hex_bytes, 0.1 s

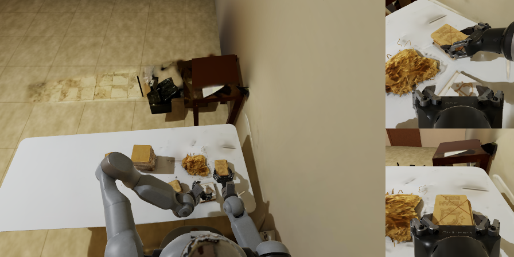R 196 1228 392, -6 53 84, 100 0 7, 83. L 94 1206 269, 42 79 44, 73 0 -69, 86. Camera 1274, 1 88 48, 100 -1 0

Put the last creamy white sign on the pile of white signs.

8378087EE7F980480596680080080080080080026A
